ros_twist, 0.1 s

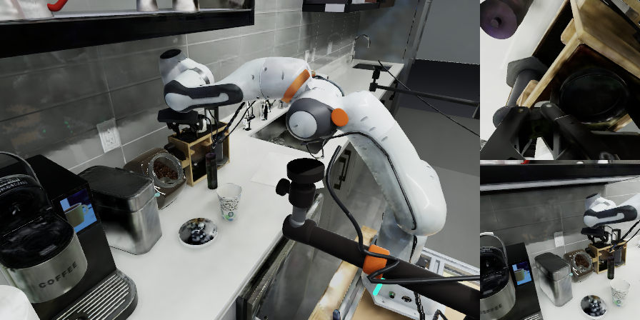R 791 43 379, 17 -26 -95, 84 55 0, 68. Camera -2 724 851, 53 -69 -50, -79 -61 0

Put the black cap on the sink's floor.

twist: {linear: {x: 0.008, y: 0.001, z: 0.018}, angular: {x: 0.03, y: -0.02, z: 0.02}}
gripper: {position: 0.028}
